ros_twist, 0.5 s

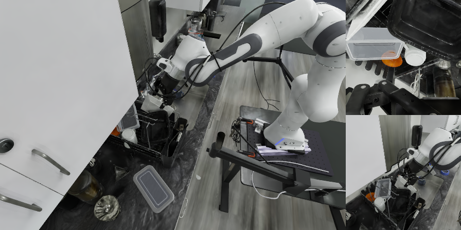R 692 136 472, 43 28 -86, -65 76 -8, 87. Camera 479 675 1067, 15 -62 -77, -97 -24 0

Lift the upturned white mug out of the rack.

twist: {linear: {x: 0.077, y: 0.064, z: -0.066}, angular: {x: 0.01, y: -0.11, z: 0.15}}
gripper: {position: 0.087}
